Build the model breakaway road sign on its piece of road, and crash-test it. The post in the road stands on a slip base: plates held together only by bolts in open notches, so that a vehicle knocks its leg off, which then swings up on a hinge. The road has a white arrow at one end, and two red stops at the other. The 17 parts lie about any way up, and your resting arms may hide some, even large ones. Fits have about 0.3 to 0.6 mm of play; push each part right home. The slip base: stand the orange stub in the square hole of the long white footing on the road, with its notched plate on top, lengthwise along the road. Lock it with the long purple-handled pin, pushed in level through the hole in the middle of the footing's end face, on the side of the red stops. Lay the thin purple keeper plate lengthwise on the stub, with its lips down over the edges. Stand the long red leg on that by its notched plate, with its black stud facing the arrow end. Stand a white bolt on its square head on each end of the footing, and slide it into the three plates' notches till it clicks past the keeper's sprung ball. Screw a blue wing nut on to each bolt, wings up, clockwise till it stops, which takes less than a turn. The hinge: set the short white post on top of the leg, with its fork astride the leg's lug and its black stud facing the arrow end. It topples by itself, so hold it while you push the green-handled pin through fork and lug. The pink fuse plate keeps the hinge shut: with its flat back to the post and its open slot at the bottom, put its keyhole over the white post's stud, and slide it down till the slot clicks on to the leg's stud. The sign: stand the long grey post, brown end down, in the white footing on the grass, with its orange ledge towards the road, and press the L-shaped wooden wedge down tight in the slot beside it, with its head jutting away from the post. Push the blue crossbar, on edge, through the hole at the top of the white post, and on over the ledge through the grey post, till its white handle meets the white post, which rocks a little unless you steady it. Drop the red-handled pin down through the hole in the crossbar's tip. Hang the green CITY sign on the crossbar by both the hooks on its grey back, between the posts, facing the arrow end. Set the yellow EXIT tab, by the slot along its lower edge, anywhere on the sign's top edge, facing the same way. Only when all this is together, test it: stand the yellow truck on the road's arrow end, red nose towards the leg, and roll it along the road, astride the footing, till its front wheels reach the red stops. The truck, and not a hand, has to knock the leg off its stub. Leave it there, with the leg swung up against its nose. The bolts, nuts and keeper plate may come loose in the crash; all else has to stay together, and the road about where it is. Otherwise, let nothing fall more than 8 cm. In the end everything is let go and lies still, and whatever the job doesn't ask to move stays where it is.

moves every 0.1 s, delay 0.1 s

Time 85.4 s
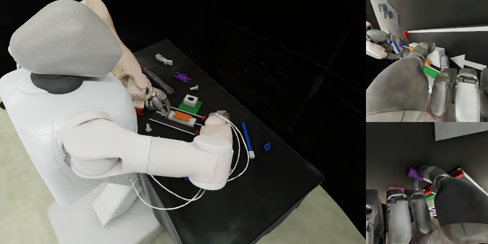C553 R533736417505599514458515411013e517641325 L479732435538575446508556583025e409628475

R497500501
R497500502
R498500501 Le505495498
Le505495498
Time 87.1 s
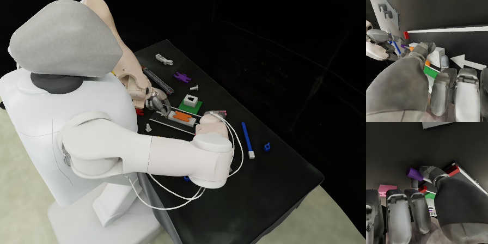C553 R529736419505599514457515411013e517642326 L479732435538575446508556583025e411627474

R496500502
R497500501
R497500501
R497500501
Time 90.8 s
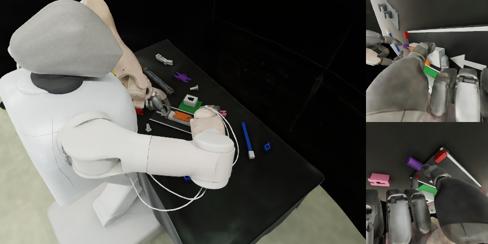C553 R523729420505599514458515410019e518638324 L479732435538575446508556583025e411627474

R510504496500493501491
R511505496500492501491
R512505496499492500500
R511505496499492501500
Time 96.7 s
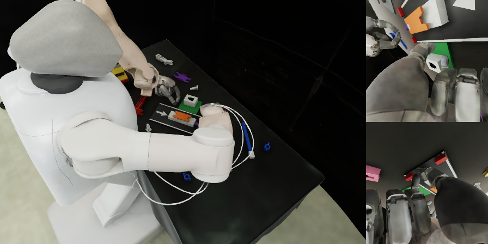C553 R523729421500599512482512402002e518637327 L491728456540579454526539589026e411623474

L516500568517514497500e503503499
L510497568518514500500e503503499
L504495566517514502500e503503499
L499494561516513503500e503503499
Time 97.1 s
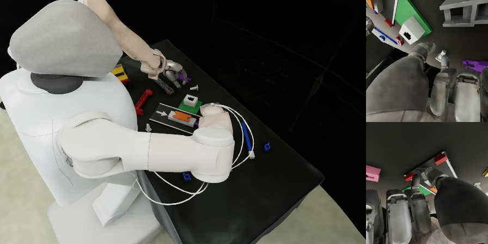C553 R523729421500599512482512402002e518637327 L497727486534588468546514588026e412624473

L495493554515511505500e502502499
L493493544512508505500e502502499
L494493533508506504500e501502499
L496496519505504503500e501501500
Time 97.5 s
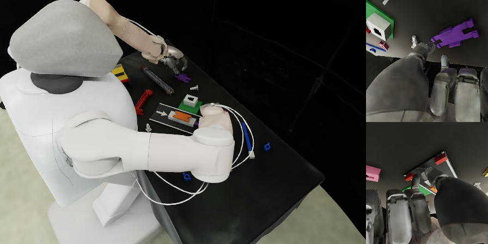C553 R523729421500599512482512402002e518637327 L494724507524595482558501582026e413625473

L499499507e501501500
hold
hold
hold
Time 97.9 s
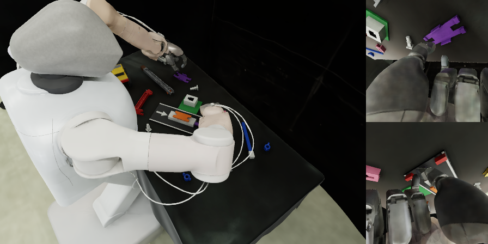C553 R523729421500599512482512402002e518637327 L494723511522596485560499580026e413626473

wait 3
L501505499500500500532
L503511498500500500532
L504514497499500500514
L504513497
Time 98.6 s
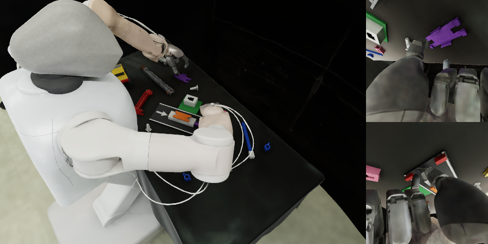C553 R523729421500599512482512402002e518637327 L495726510522596485560499580055e414628472

L503513497
L503512498
L503511498
L502507498
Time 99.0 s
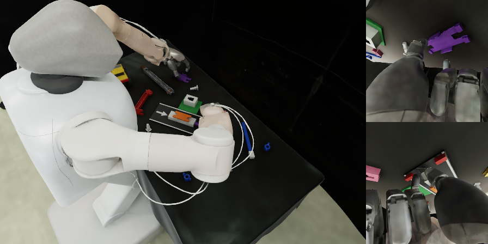C553 R523729421500599512482512402002e518637327 L496731510522596484560500580056e416633471

L502506499
L502507499
L501507498
L502506499
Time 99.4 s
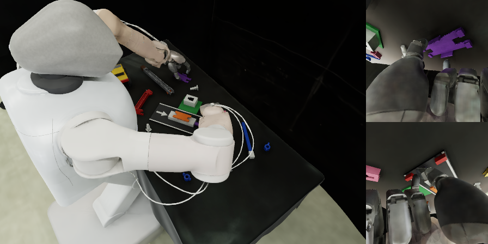C553 R523729421500599512482512402002e518637327 L496735509521596484560500580056e417636470

L502506499
L501504499
L500502499500499500482
L500500500500499500482
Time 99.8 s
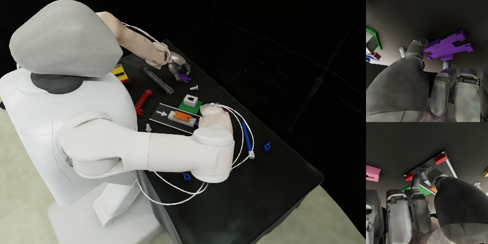C553 R523729421500599512482512402002e518637327 L497736509522596484560500580052e418638469

L500500500500500500493
hold
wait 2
L500499500500500500486
L500499500500500500486
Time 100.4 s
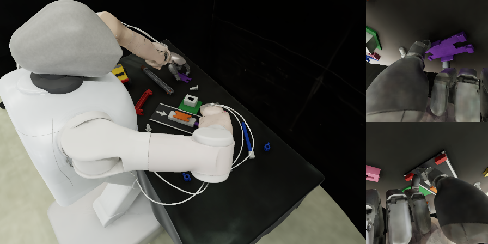C553 R523729421500599512482512402002e518637327 L497737508522596484560500580045e418638469

L500498501500500500486
L500496501
L500491500
L500487500
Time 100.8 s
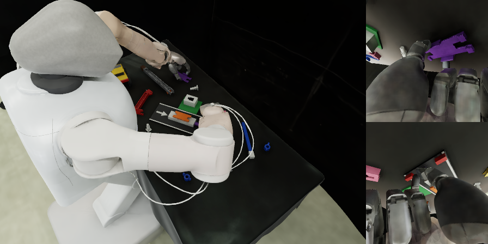C553 R523729421500599512482512402002e518637327 L497735508522596484560500580045e418637470

L500485501
L500490501
L500496501
hold
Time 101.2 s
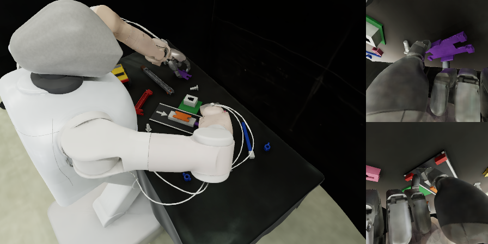C553 R523729421500599512482512402002e518637327 L497731509522596484560500580045e417632471

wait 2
R500498502500501501500e500500500
R499492509501504504500e500502501
R497484518503507508500e499504501
R495475525505509512500e499506502
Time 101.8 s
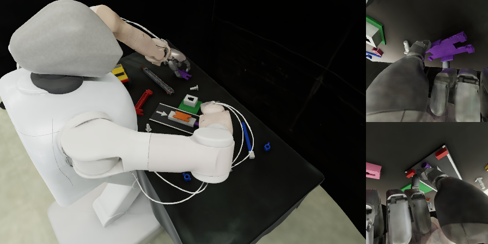C553 R523726424496599514477512404002e518637327 L497731509522596484560500580045e417632471

R493467530506510517500e499507503
R491460533507511521500e499509503
R490451534508511524500e498510503
R491443533509510527500e498511503
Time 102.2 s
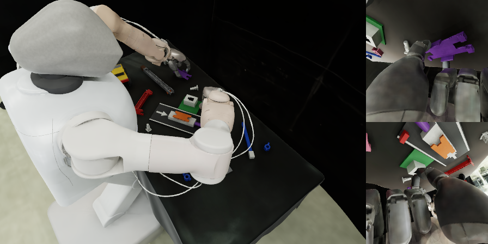C553 R519709437472592526458512410002e517641328 L497731509522596484560500580045e417632471

R492434531511508530500e498512503
R494427526513506532500e497512502
R498422519515504532500e497511501
R503419510516502532500e497511501
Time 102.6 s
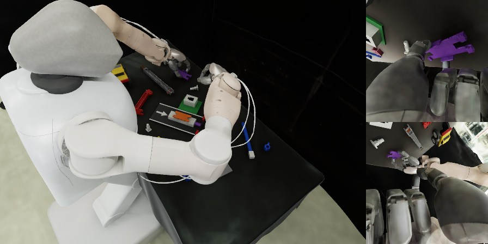C553 R517679450438564545444504417002e516645329 L497731509522596484560500580044e417632471

R508419502517500531500e497511500
R512422494518499528500e497511500
R514430487517498524500e497510499
R517439483516497521500e497508500
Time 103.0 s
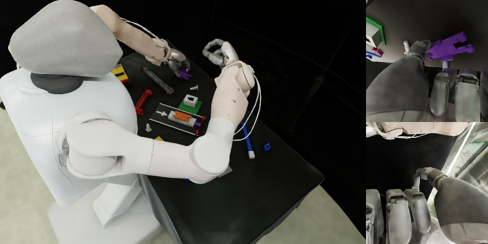C553 R521644449419518556443500418002e515650329 L497731509522596484560500580044e417632471

R516451482514497517500e498506500
R513465485510498512500e498505500
R507481491506499506500e499503500
R502494497e500501500
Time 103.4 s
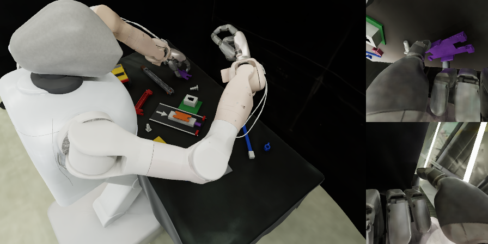C553 R527625442416489553446503416002e514652329 L497731509522596484560500580044e417632471

hold
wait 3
L499499484493500496490e491499505
L502487451477502485490e470499515
L508462435468504475490e454500520
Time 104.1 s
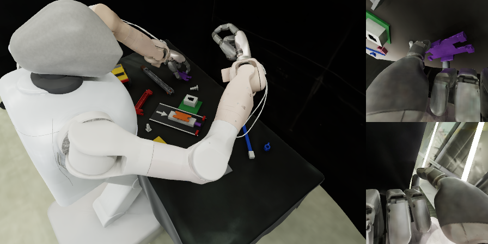C553 R527624442416488553446503416002e514653329 L497730502527593474561505579044e413632472

L509454454476503478490e461499515
L504476485491500490490e482499506
L500495498
hold
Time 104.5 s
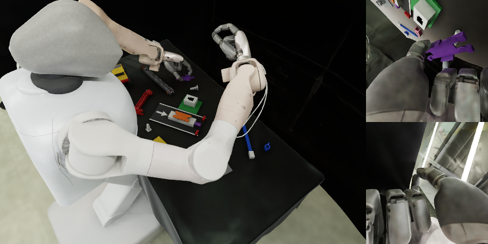C553 R527624442416488553446503416002e514653329 L500717486545574450565511575044e401632477

hold
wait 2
L504498495499501498490e500501500
L512492482496501494490e501505499
L522484465492501490490e500509499
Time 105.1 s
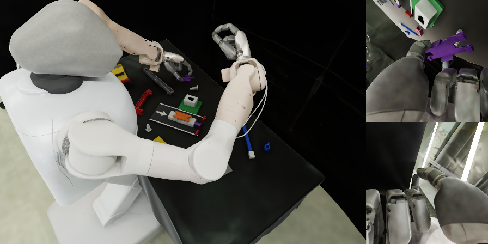C553 R527624442416488553446503416002e514653329 L501716484547572449565510575044e401633477

L529474452489502486490e500514498
L533462445486502481490e500518497
L533451444484501478490e500520497
L530439446482499476490e498522496
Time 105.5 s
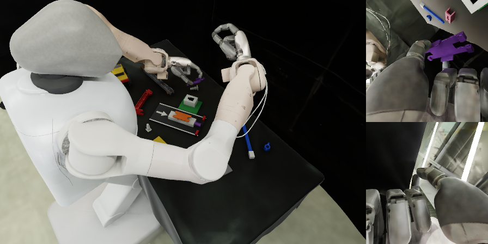C553 R527624442416488553446503416002e514653329 L514702464561548437569507572044e401639476

L524428454482498475490e497523495
L516422465482496475490e495523495
L508420478482495475490e495523494
L500423490484494477490e494521494
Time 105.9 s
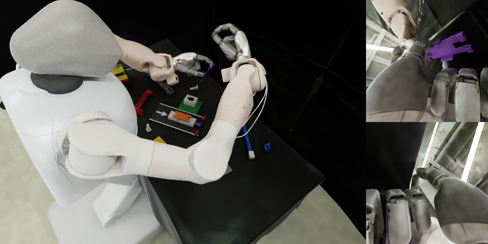C553 R527624442416488553446503416002e514653329 L523670446574504433567500574044e400648474

L494428500486492479490e493519494
L489437507488492482490e494517494
L487450510490493485490e494514495
L488464510492495489490e496510496
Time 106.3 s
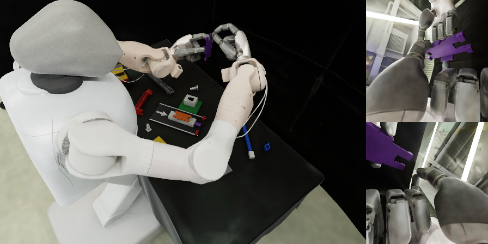C553 R527624442416488553446503416002e514653329 L520640447577469444558496582044e397656472

L493480506496497494490e497506498
L497493502e499502499
hold
hold
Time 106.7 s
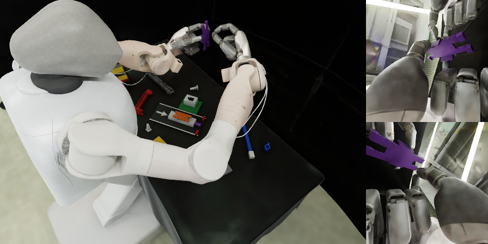C553 R527624442416488553446503416002e514653329 L518633449576460449554497584044e396658471

hold
hold
R500500500500500500540
R500500500500500500540
R500500500500500500529
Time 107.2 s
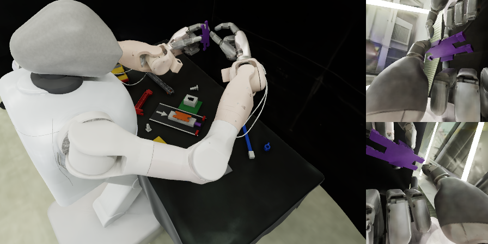C553 R527624442416488553446503416029e514653329 L518633449576460449554497584044e396658471

R500500500500500500514
R500500500500500500507
hold
hold
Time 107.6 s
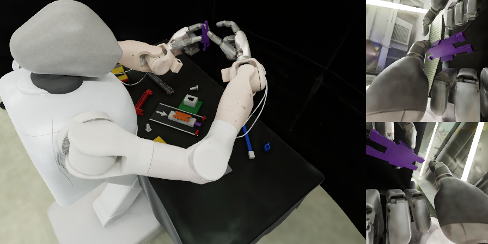C553 R527624442416488553446503416050e514653329 L518633449576460449554496584044e396658471

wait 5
R497500503
R493499505
R492499505
R494499505
R494499505
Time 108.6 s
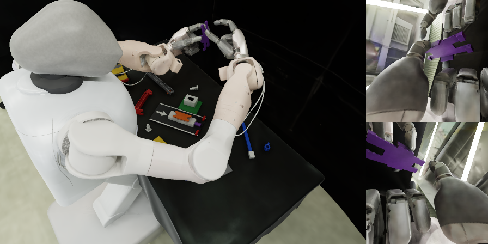C553 R525623444416488553446504416050e514653329 L518633449576460449554496584044e396658471

R494500504
R496500503
R496500503
R496500503
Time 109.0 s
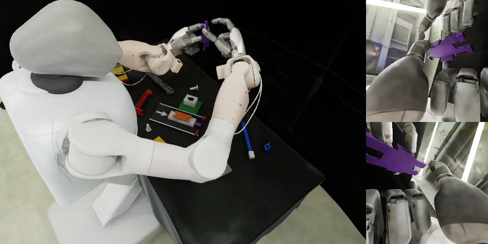C553 R523623445416488553446504416050e514653330 L518633449576460449554496584044e396658471

R496500503
R496500503
R497500503
R497500502
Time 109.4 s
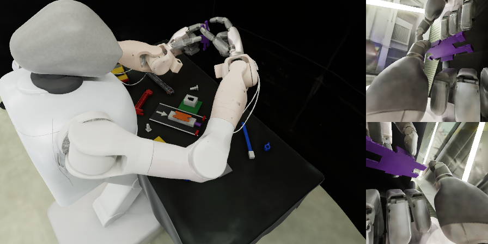C553 R521623446416488553446504416051e514653330 L518633449576460449554496584044e396658471

R496500502
R497500502
R498500502
R498500502
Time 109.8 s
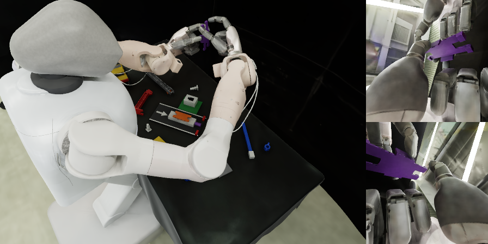C553 R520622447416488553446504416051e514653331 L518633449576460449554496584044e396658471

R497500502
R497500502
R497500502
R497500503
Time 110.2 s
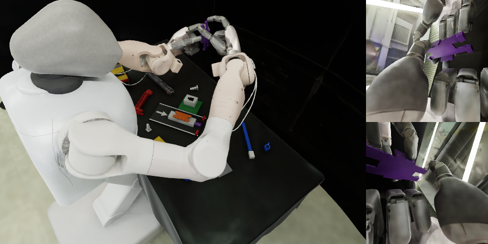C553 R519622447416488553446504416051e514654331 L518633449576460449554496584044e396658471

R498501502
hold
hold
R500500500499500500484
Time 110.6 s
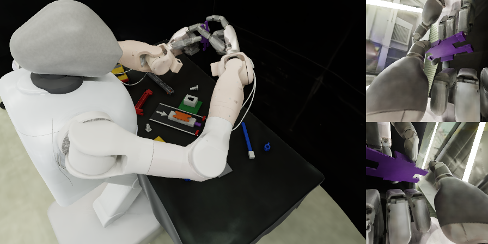C553 R518622448416488553446504416051e514654331 L518633449576460449554496584044e396658471

R500500500499500500484
R500500500500500500495
hold
hold
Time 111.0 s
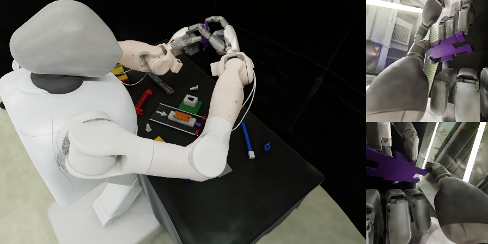C553 R518622448416488553446503416037e514654331 L518633449576460449554496584044e396658471

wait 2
R500500500500500500484
R499500500500500500484
R500500500500500500486
R500500500499500500486
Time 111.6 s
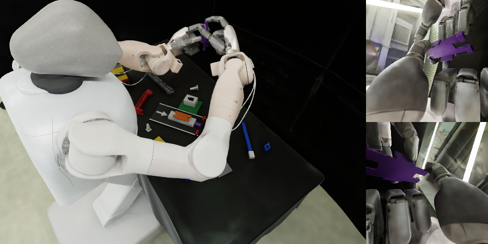C553 R518622448416488553446503416037e514654331 L518633449576460449554496584044e396658471

R500500500499500500486
hold
hold
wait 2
L500500500500500500516
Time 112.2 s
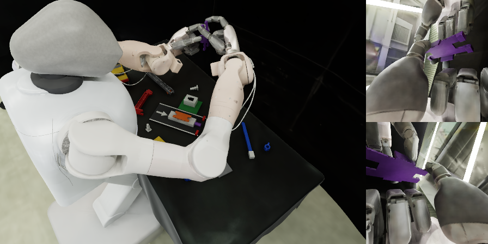C553 R518622448416488553446503416037e514654331 L518633449576460449554496584044e396658471

L500500500500500500516
L500500500500500500510
hold
hold
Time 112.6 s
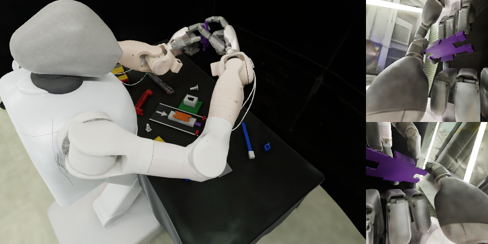C553 R518622448416488553446502416037e514654331 L518633449576460449554496584054e396658471

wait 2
L499501501
L497502502
L495503503
L495503504e492513494
L495503504e492516493
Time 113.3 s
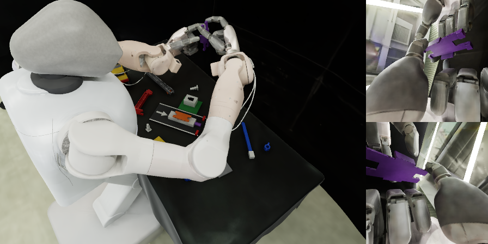C553 R518622448416488553446502416037e514654331 L516633450576460449554496584054e394659471

L497504502
L497502502
L496502502
L496502502e495509495
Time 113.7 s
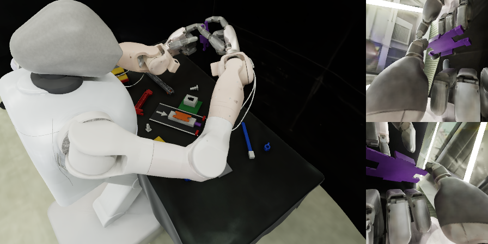C553 R518622448416488553446502416037e514654331 L515635451576460449554496584054e392663470

L496502502e495511494
L497502502
L498502502
L497502502
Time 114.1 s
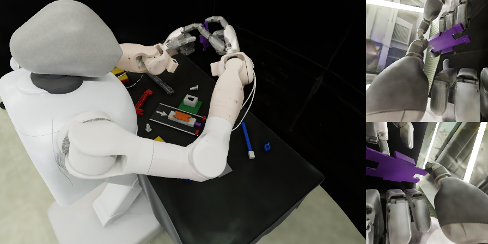C553 R518622448416488553446502416037e514654331 L513635452576460449554496584054e390665468

L497502502
L497501502e496508495
L497501501e496509494
L498503501
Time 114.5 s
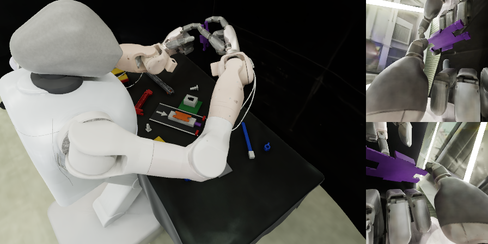C553 R518622448416488553446502416037e514654331 L512636453576460449554496584054e388667468

L498502502
L497502502
L497502502
L498501501
